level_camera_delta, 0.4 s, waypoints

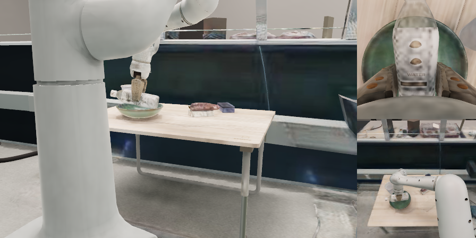R -181 184 1272, -19 98 4, 12 -2 99, 64. Camera 268, 0 21 98, 100 0 0

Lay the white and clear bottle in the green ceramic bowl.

R497511503500500500460
